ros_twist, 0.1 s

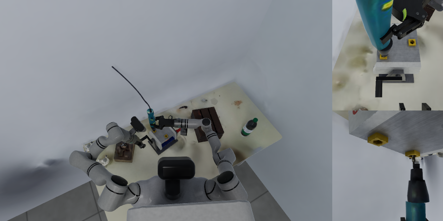R 433 86 264, 18 97 -18, -98 18 -2, 30. L 315 156 220, 21 -30 -93, -81 -58 0, 34. Camera -146 48 1287, 54 -4 -84, -4 -100 2

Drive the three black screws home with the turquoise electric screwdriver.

right_twist: {linear: {x: -0.005, y: -0.005, z: 0.091}, angular: {x: 0.00, y: 0.00, z: 0.00}}
right_gripper: {position: 0.000}
left_twist: {linear: {x: 0.000, y: 0.000, z: 0.000}, angular: {x: 0.00, y: 0.00, z: 0.00}}
left_gripper: {position: 0.034}
